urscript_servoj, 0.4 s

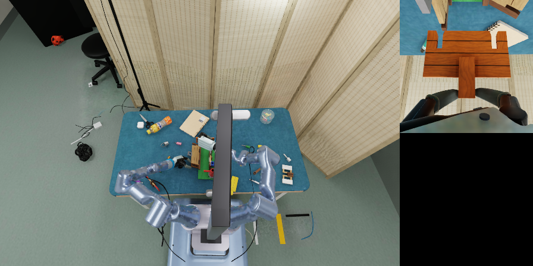R joints 73 -85 6 -76 98 -48 107, 510 19 191, 85 -5 -52, 5 100 -2, 21, tips -6 74 132, -4 120 140, -12 86 85, -30 86 81, -49 91 78. L joints -38 -78 -26 -83 52 -4 -31, 358 120 65, -28 -93 -25, 74 -4 -68, 63, tips -8 54 136, -7 136 144, 5 86 85, 23 87 81, 41 93 78. Camera -154 43 1403, 49 1 -87, -1 -100 -1
servoj([1.2660, -1.4896, 0.0979, -1.3192, 1.7137, -0.8383, 1.8682]) # right
rq_move(201) # right
set_thumb([-0.006, 0.074, 0.132]) # right
set_index([-0.004, 0.120, 0.140]) # right
set_middle([-0.012, 0.086, 0.085]) # right
set_ring([-0.030, 0.086, 0.081]) # right
set_little([-0.049, 0.091, 0.078]) # right
servoj([-0.6635, -1.3681, -0.4607, -1.4535, 0.9009, -0.0651, -0.5465]) # left
rq_move(94) # left
set_thumb([-0.008, 0.054, 0.136]) # left
set_index([-0.007, 0.136, 0.144]) # left
set_middle([0.005, 0.086, 0.085]) # left
set_ring([0.023, 0.087, 0.081]) # left
set_little([0.041, 0.093, 0.078]) # left

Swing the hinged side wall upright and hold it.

rq_move(255) # right
servoj([-0.7470, -1.2890, -0.3730, -1.5451, 0.8550, 0.0164, -0.6072]) # left
rq_move(77) # left
